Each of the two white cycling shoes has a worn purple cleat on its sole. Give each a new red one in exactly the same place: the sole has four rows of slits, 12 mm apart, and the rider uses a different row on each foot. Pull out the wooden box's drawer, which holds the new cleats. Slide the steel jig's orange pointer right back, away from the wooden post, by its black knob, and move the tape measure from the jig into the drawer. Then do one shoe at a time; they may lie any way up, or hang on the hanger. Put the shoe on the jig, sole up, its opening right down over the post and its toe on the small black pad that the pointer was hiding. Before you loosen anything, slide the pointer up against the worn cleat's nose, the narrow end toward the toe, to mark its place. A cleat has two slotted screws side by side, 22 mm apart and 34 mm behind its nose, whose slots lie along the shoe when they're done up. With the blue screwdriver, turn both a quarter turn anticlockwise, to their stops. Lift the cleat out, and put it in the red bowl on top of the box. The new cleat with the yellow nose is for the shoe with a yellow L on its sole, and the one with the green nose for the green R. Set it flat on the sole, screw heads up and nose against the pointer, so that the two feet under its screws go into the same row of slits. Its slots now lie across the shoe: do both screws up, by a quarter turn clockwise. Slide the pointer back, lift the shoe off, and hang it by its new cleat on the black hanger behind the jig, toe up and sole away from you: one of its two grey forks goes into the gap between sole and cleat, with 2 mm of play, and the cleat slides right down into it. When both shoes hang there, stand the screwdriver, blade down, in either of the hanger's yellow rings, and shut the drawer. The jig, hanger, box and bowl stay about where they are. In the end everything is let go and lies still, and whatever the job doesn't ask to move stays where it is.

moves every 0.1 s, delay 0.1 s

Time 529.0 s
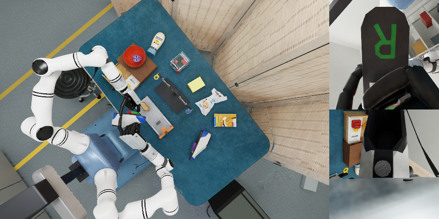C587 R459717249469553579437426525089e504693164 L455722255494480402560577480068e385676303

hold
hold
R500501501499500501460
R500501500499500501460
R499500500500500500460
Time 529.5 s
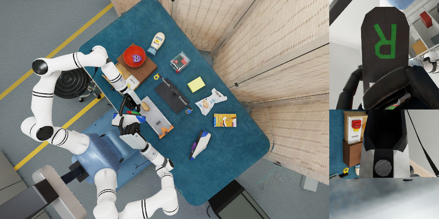C587 R459717249469554579438426526073e503693164 L455722255494480402560577480068e385676303

R499500500500500500460
R499500500500500500460
R499500500500500501460
hold
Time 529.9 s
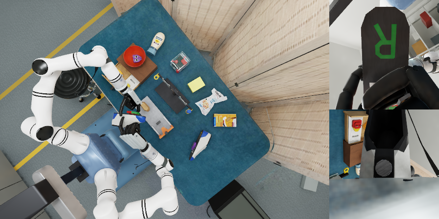C587 R459717249469554579438426526072e503693164 L455722255494480402560577480068e385676303

hold
hold
hold
L500500500500500500533
L500500501500500500533
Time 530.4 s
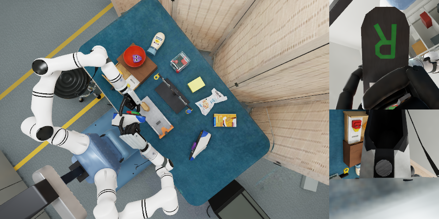C587 R459718249469553579438426526072e503693164 L455722255494480402560578480068e385676303

L500500502500500500523
L498502503500500501506
L498505517
L499508530
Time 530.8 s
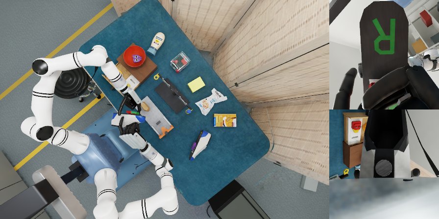C587 R459718249469554578438426526072e503693164 L455721257494479402561577480089e386676303

L499509530
R508508510498504494490 L493509525506502501500
R515517520496507488490 L489510525511503500500
R513515517496506490490 L491508519509502500500
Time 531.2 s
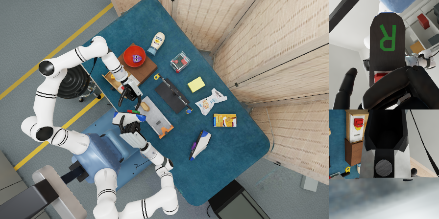C587 R460719252474556579436429529072e503692164 L455724268493484402561577483089e389678303

R512515517496506490490 L489508518511502499500
R514519522495507488490 L485510521516504499500
R512516518495506491490 L488508518513502500500
R513516517495506490490 L488508517512502500500
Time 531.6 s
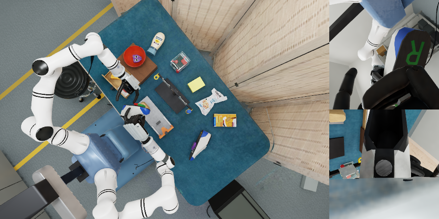C587 R466726260490564577430441540072e503690167 L451727276489502401563577494089e386674303

R515519521495508487490 L485510520515504499500
R512515517496506490490 L487509517513503499500
R511515517495506491490 L487509517513503499500e485495501
R514518522495507488490 L485510520515503499500e482493500
